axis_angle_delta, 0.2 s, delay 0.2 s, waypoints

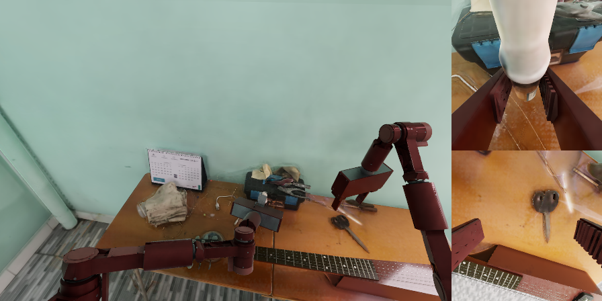R 550 -439 162, 1 0 -100, 24 -97 0, 92. L 602 -159 94, 72 -35 -59, -43 -90 0, 25. Base. Camera 102 1 781, 77 -3 -64, -3 -100 0

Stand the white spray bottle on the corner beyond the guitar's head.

right position: 0.0 -0.1 0.0; rotation: 0.69 -0.69 -0.20 0.3
left position: -3.1 1.3 0.7; rotation: -0.19 0.49 0.85 0.6; gripper: 1.8
base: -0.1 0.0 -0.1
